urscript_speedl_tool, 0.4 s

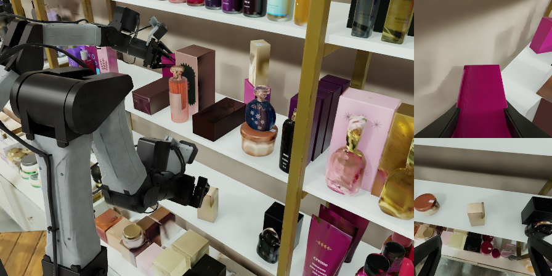R -51 549 683, 41 51 76, 88 0 -47, 96. L -107 399 1100, 93 36 3, 4 -1 -100, 36. Camera 487, 0 53 85, 100 1 0

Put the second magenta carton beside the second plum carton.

speedl(in_tool([0.000, 0.000, 0.000, 0.00, 0.00, 0.00]), a=5) # right
rq_move(0) # right
speedl(in_tool([-0.027, 0.000, 0.007, 0.00, -0.03, -0.05]), a=5) # left
rq_move(178) # left
